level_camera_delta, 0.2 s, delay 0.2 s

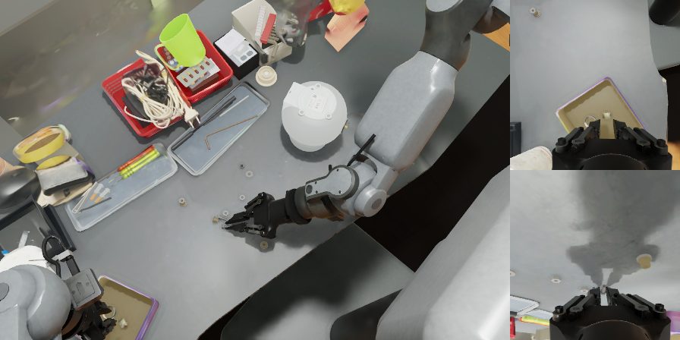R -55 964 257, -77 64 -3, 4 0 -100, 12. L -256 865 64, 9 99 6, 54 0 -84, 21. Camera 973, 0 93 37, 100 0 0

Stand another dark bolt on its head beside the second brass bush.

R501501499500500500488 L500500500500500500499
